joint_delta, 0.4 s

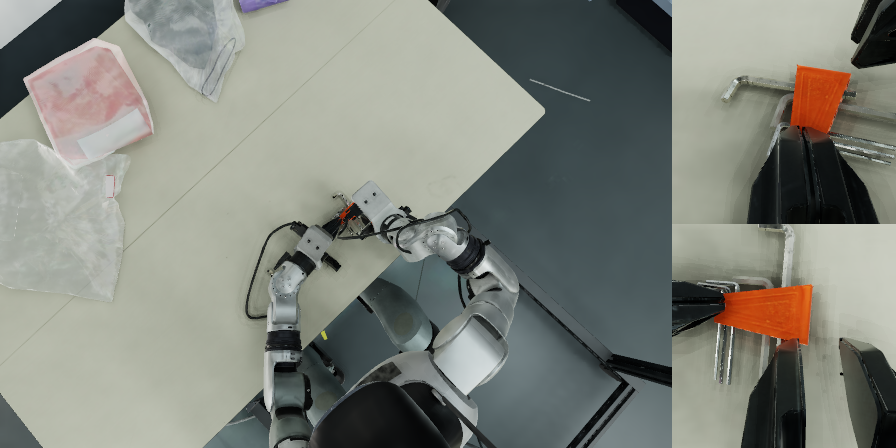R joints -9 -38 -9 -29 90 74 -53, 253 -211 30, 57 -1 -82, 1 -100 1, 17. L joints -43 -1 -36 42 -4 -3 -38, 280 -153 12, 17 -93 -32, -98 -18 -1, 0. Camera 172 -70 900, 12 -9 -99, -67 -75 -1

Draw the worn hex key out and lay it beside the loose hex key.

R287475612719692479313499 L498504499494498528493500
